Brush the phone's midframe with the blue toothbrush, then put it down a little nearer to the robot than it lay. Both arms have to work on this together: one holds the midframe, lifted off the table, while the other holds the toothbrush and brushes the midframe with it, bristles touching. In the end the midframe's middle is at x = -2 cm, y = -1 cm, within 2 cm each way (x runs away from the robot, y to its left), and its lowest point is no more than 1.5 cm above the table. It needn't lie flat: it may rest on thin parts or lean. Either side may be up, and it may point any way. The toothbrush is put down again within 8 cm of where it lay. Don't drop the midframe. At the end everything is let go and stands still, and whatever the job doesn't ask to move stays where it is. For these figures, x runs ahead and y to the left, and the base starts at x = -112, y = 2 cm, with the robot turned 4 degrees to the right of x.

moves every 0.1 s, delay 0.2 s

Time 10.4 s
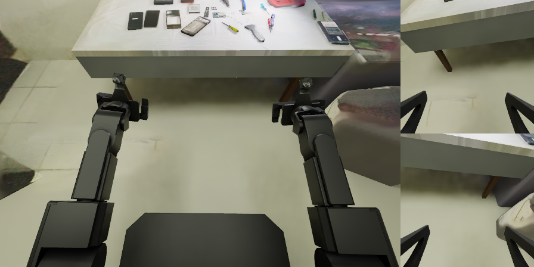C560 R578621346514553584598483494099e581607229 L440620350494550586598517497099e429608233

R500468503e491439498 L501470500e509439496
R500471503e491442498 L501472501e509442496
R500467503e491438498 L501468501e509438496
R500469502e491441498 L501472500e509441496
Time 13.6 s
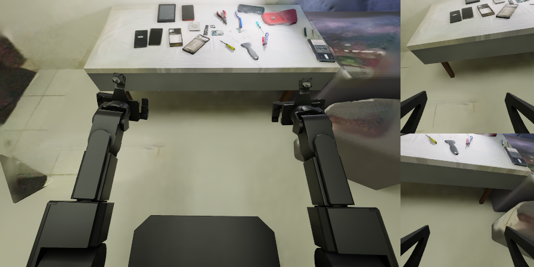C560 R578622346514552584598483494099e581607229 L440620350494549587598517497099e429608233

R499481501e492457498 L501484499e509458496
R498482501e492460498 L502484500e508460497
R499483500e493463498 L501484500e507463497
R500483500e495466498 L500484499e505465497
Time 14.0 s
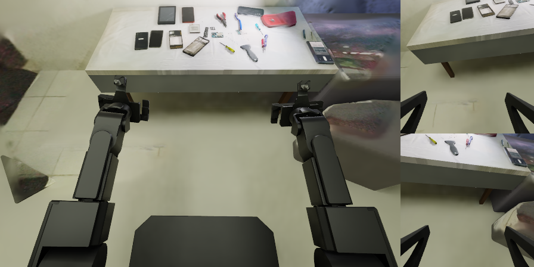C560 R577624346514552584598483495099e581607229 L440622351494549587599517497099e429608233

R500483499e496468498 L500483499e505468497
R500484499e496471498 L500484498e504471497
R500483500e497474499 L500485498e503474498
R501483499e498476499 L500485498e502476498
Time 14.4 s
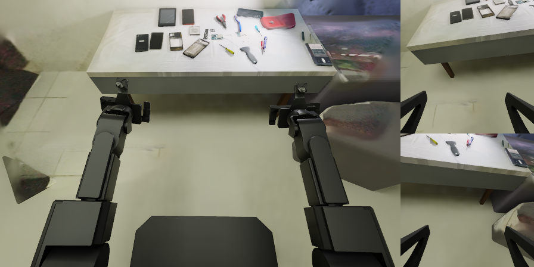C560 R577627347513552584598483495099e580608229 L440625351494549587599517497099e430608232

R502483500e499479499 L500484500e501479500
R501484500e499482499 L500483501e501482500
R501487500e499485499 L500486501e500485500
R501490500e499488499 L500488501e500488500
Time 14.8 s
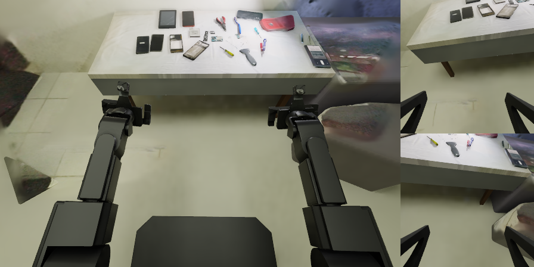C560 R577628347513552584598483495099e580608229 L440627350494550586599517497099e430608232

R501493500 L500492501
R501496500 L500494501
R500498500 L500497501
L500497501
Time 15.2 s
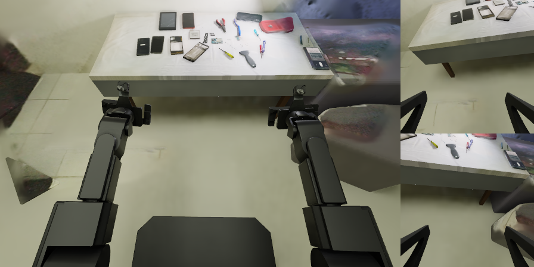C560 R577628347513552584598483495099e580608229 L440627350494550586599517497099e430608232

L500498501
L500498501
L500498501
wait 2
R489505501496501502492 L506504487495505501500
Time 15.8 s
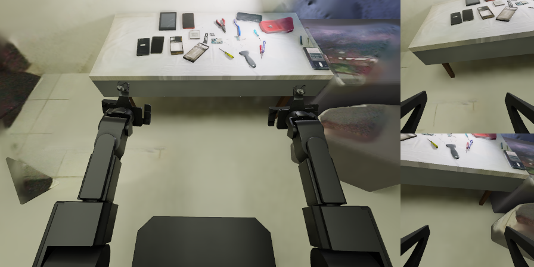C560 R577628347513552584598483495099e578608229 L440627350494550587599517497099e430608231

R478511503492503504492 L512510474490511501500
R476508505493502504495 L508506475493510501500
R476504509494501503490 L506502477494509502500
R475506508492502503490 L513502474492512501500
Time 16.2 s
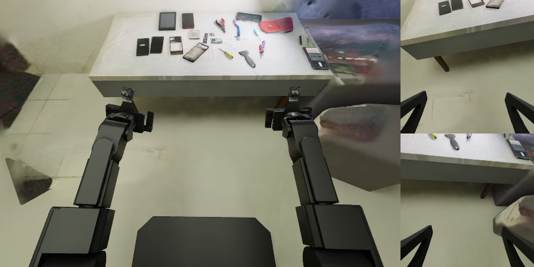C560 R572632346514560579599487493091e574609231 L443632342502559581598517486099e428608228

R474506507494501504495 L511500478495510501500
R472506508494500504491 L509503476494510501500
R474510507491502503491 L513505472491512501500
R476506508494501503495 L509502477494510502500
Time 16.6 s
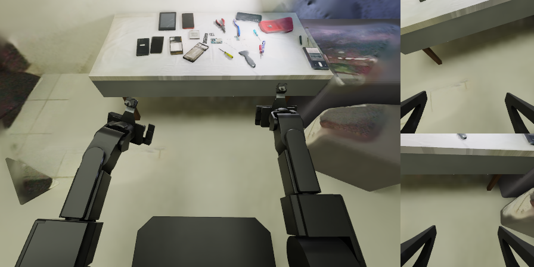C560 R564636348514569571599490490077e568609236 L448636333513568572594514470099e422606223

R472506508494500504491 L510503477493510501500
R474510506491502504491 L514505472491512501500
R476506507493501503495e494494519 L510503478494510501500
R474505508494500503491e496493520 L510504476493510501500
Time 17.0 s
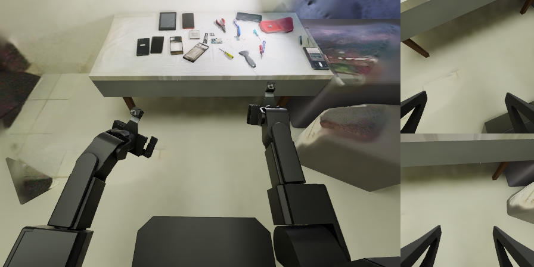C560 R554641349512578561599495487063e562609243 L453640321522578559588511453099e417604220

R478507506493500502491 L511504476493510501500
R481508505493501502495 L510503477494510501500
R482503505496500502500 L507501485496506500500
R485501505497500502491 L505499490497505501500
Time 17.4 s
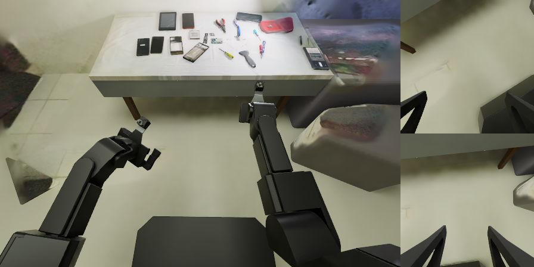C560 R548644351511583554599497485054e559607248 L456643313528583548582506442099e414603218

R489502504497500501491e505494514 L506499489497506500500
R488501505497500501495e506493515 L506500489497506500500
R491500505497498499500 L503500490497504501500
R498501504498500500500 L504500491498504500500
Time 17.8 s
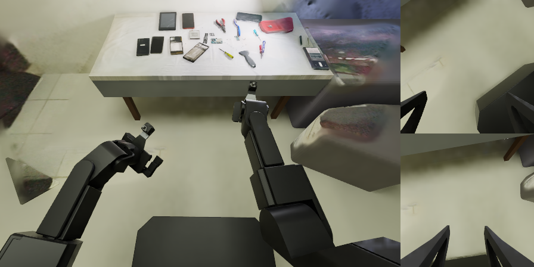C560 R541645351508586551599500485045e556606251 L458645309530586542578504437099e413602218

R497501504498500500500 L505499491498504500500
R496501503498501501500e506494511 L503499491498504500500
R494499505498501501500e506494512 L504499492498504500500
R496497505 L502499492498503501500
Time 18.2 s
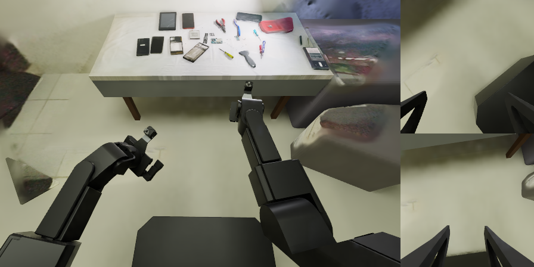C560 R539647351507588547598501482045e557605254 L459646306531587537575501434099e412601218

R502498504 L503498495
R502499502 L502497497
R501498502 L501496498
R501498502 L501496498
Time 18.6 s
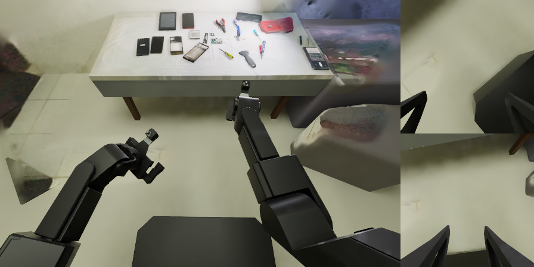C560 R538647352507588546599501483045e557604256 L460646305531588535574501433099e411601218

R501498503 L501496498
R502498503 L501497499
R503497502 L500498499
R503498501
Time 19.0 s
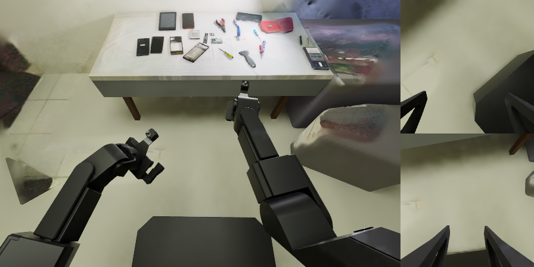C560 R538647352508588546599500484045e557604256 L460646305531588535574501432099e411601218

hold
hold
hold
hold
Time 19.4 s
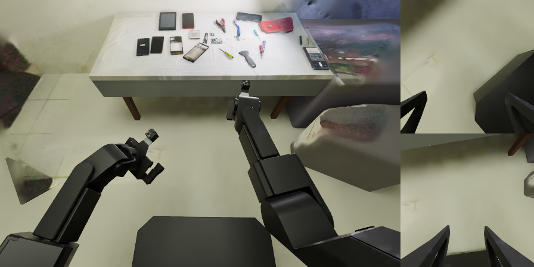C560 R538647353508588546599499484045e558604257 L460646304531588535573501432099e411601218

hold
B505499500
B509497501
B514495501
B517494502
B519493502
B519492502
B519492502
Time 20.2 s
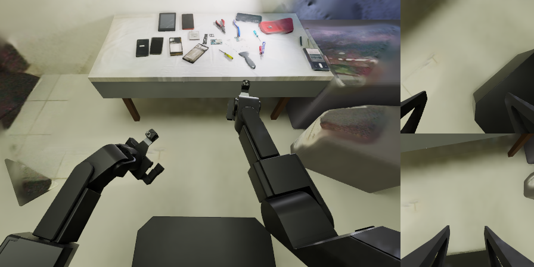C560 R538647353508588546599499484045e557604257 L460646304531588535573501432099e411601217

B519492502
B519492502
B519492502
B519492502
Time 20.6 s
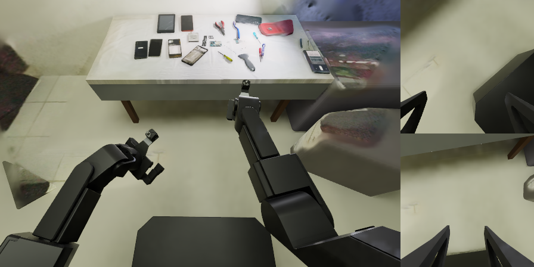C560 R539647353508588546599499484045e557604257 L460646304531588535573501432099e411601217

B519492502
B519492502
B519492502
B519492502
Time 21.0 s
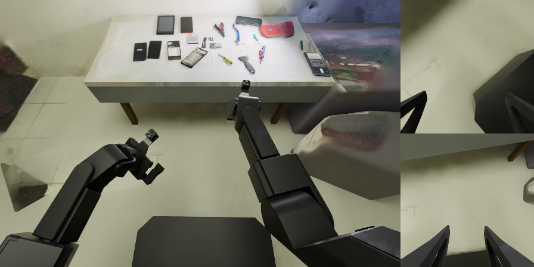C560 R538647353508588546599499484045e557604257 L460646304531588535573501432099e411601217

B519492502
B519492502
B519492502
B519492502
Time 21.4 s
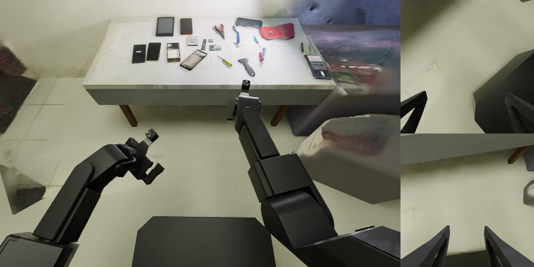C560 R538647353508588546599500484045e557604257 L460646304531588535573501432099e411601217

B519493502
B519493502
B519493502
B519492502
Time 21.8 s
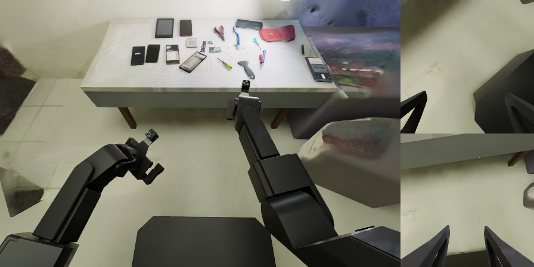C560 R538647353508588546599500484045e558604257 L460646304531588535573501432099e411601217

B519492502
B519492503
B519492503
B518492502
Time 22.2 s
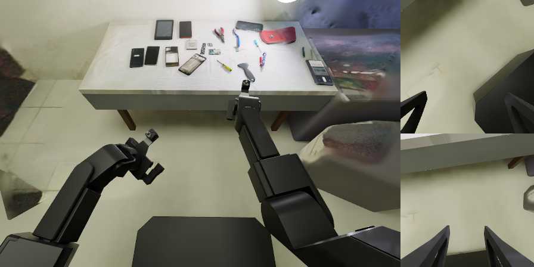C560 R538647353508588546599500484045e557604257 L460646304531588535573501432099e411601217

B518492502
B518492502
B519492502
B519492502
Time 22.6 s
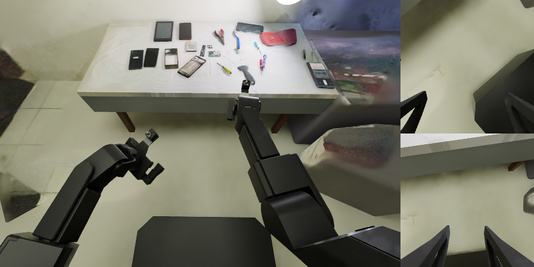C560 R538647353508588546599500484045e557604257 L460646304531588535573501432099e411601217

B519492502
B519492502
B519492502
B519492502
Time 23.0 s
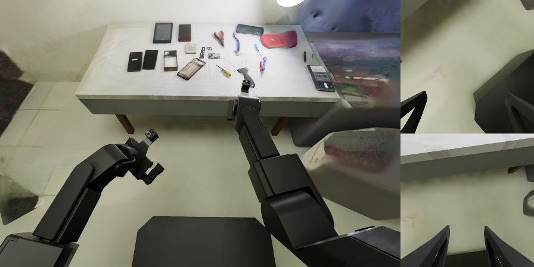C560 R538647353508588546599500484045e557604257 L460646304531588535573501432099e411601217

B519493503
B519493503
B519493502
B519492502
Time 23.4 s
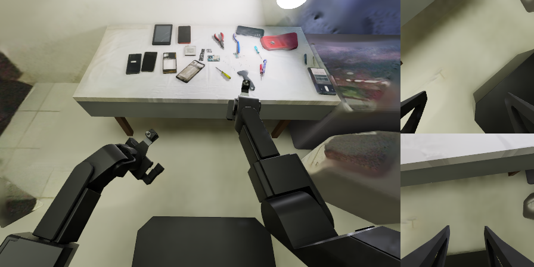C560 R538647353508588546599500484045e558604257 L460646304531588535573501432099e411601217

B519492502
B519492502
B519492502
B519492502
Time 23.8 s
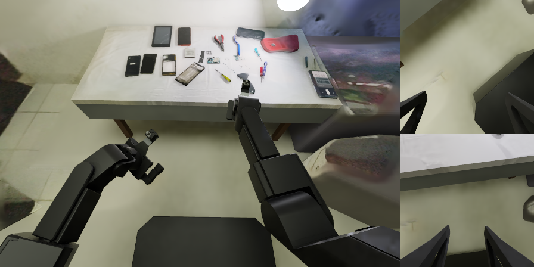C560 R538647353508588546599500484045e557604257 L460646304531588535573501432099e411601217

B519492502
B519492502
B519492502
B519492503
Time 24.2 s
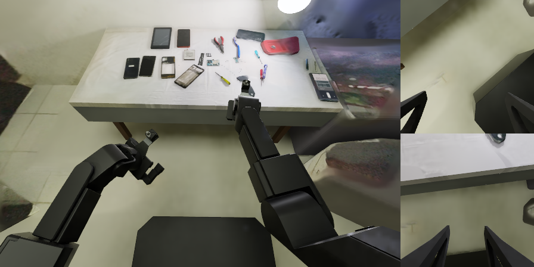C560 R538647353508588546599500484045e557604257 L460646304531588535573501432099e411601217

B519492503
B519492502
B519492502
B519492502
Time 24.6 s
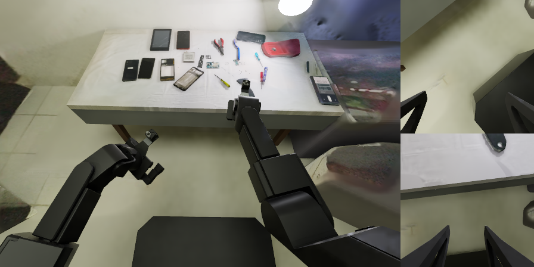C560 R538647353508588546599500484045e557604257 L460646304531588535573501432099e411601217

B518492502
B518492502
B518492502
B519493502
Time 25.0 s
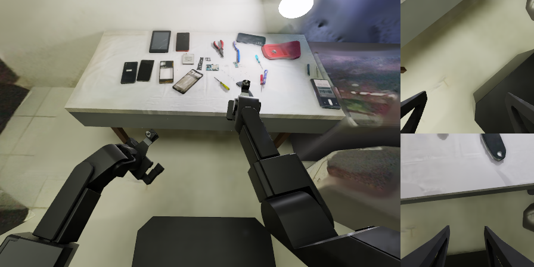C560 R538647353508588546599500484045e557604257 L460646304531588535573501432099e411601217

B519493503
B519493503
B519492502
B519492502
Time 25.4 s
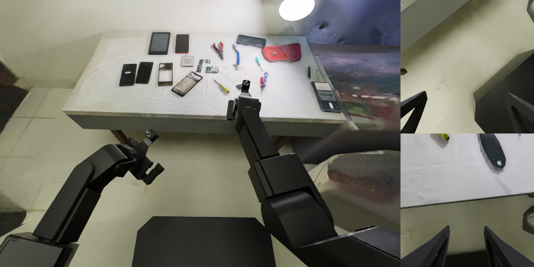C560 R538647353508588546599500484045e558604257 L460646304531588535573501432099e411601217

B519492502
B519492502
B519492503
B519492502
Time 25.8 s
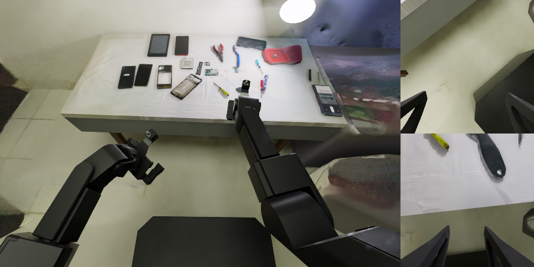C560 R538647353508588546599500484045e557604257 L460646304531588535573501432099e411601217

B519492502
B519492502
B519492502
B519492502
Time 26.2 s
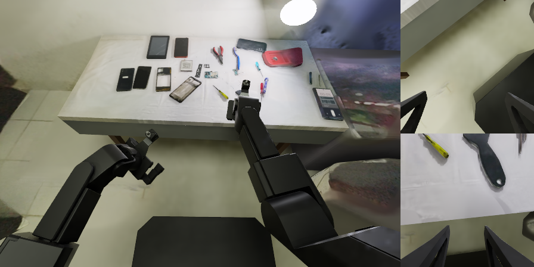C560 R538647353508588546599500484045e557604257 L460646304531588535573501432099e411601217

B519492503
B519492502
B519492502
B519492503
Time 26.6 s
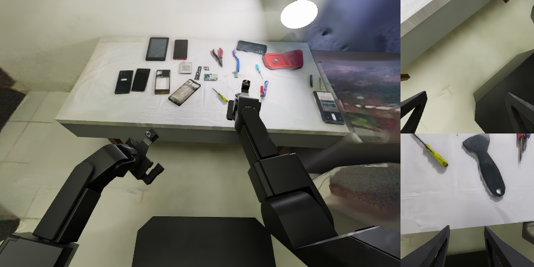C560 R538647353508588546599500484045e557604257 L460646304531588535573501432099e411601217

B518492502
B518492502
B518492502
B519493502
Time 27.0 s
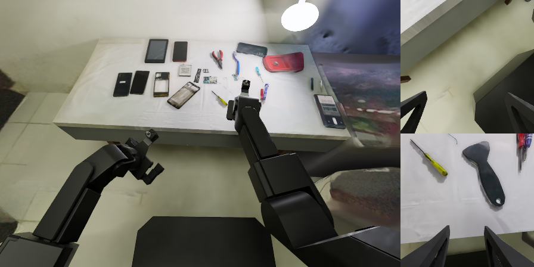C560 R538647353508588546599500484045e557604257 L460646304531588535573501432099e411601217

B519493502
B519493503
B519492503
B519492502
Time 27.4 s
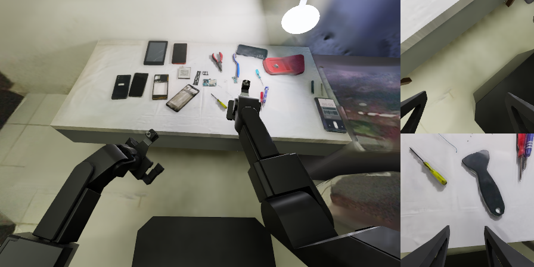C560 R538647353508588546599500484045e558604257 L460646304531588535573501432099e411601217

B519492502
B519492502
B519492502
B519492502
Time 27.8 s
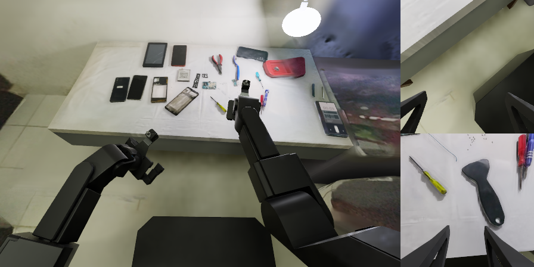C560 R538647353508588546599500484045e557604257 L460646304531588535573501432099e411601217

B519492502
B519492503
B519492502
B519492502
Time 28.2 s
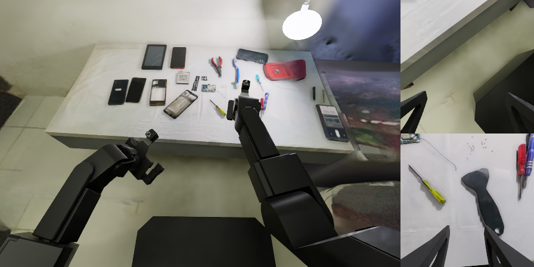C560 R538647353508588546599500484045e557604257 L460646304531588535573501432099e411601217

B518492502
B518492502
B518492503
B519492503
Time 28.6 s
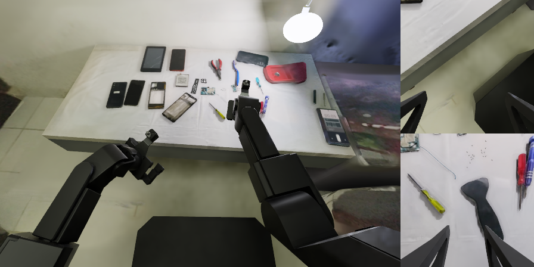C560 R538647353508588546599500484045e557604257 L460646304531588535573501432099e411601217

B519492502
B519492502
B519492502
B519492502
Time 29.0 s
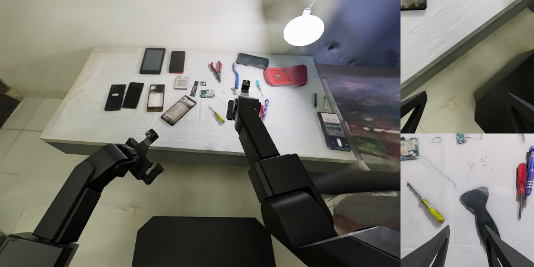C560 R538647353508588546599500484045e557604257 L460646304532588535573501432099e411601217

B519493502
B519493502
B519492502
B519492503
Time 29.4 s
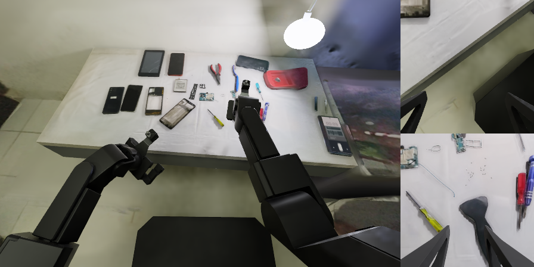C560 R538647353508588546599500484045e558604257 L460646304532588535573501432099e411601217

B519492503
B519492502
B519492502
B518492502
